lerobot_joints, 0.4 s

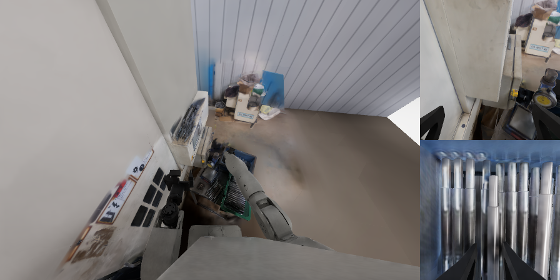R joints -19 1 19 52 -53 -37 -46, 622 -105 75, 28 -11 -95, -37 -93 0, 26. L joints -39 3 -3 -131 2 22 -4, 398 204 396, 94 0 -34, 0 -100 1, 89. Torso joints -118. Base. Camera 158 60 995, 60 0 -80, 0 -100 1
{"right_j1.pos": -18.9, "right_j2.pos": 0.7, "right_j3.pos": 19.0, "right_j4.pos": 52.1, "right_j5.pos": -53.0, "right_j6.pos": -37.3, "right_j7.pos": -46.3, "right_grip.pos": 29, "left_j1.pos": -38.6, "left_j2.pos": 2.7, "left_j3.pos": -2.8, "left_j4.pos": -131.0, "left_j5.pos": 2.3, "left_j6.pos": 21.9, "left_j7.pos": -4.2, "left_grip.pos": 99, "t1.pos": -117.7, "forward.pos": 0.0, "left.pos": 0.0, "turn_left.pos": 0.0}

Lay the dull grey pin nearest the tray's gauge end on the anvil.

{"right_j1.pos": -18.9, "right_j2.pos": 0.6, "right_j3.pos": 19.0, "right_j4.pos": 51.8, "right_j5.pos": -52.9, "right_j6.pos": -37.2, "right_j7.pos": -46.3, "right_grip.pos": 31, "left_j1.pos": -38.6, "left_j2.pos": 2.7, "left_j3.pos": -2.8, "left_j4.pos": -131.0, "left_j5.pos": 2.3, "left_j6.pos": 21.9, "left_j7.pos": -4.2, "left_grip.pos": 99, "t1.pos": -117.7, "forward.pos": -0.1, "left.pos": -0.2, "turn_left.pos": 0.0}
